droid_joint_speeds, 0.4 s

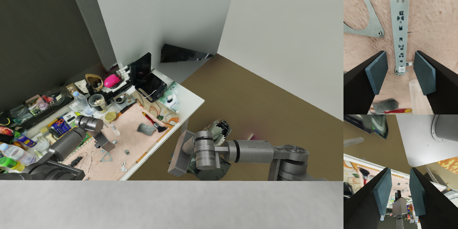R joints 136 -98 1 83 41 -74 18, 305 -10 185, 9 29 -95, -95 31 1, 25. L joints -111 -97 105 -49 -3 65 -149, 449 345 21, 9 -9 -99, 72 70 0, 39. Torso joints 12. Base. Camera 72 1 875, 56 0 -83, 0 -100 1

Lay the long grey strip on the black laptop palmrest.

[0.00, 0.00, 0.00, 0.00, 0.00, 0.00, 0.00, 0.68, -0.01, 0.00, 0.00, 0.06, 0.00, -0.05, 0.00, 0.52, 0.000, 0.000, 0.000, 0.000]
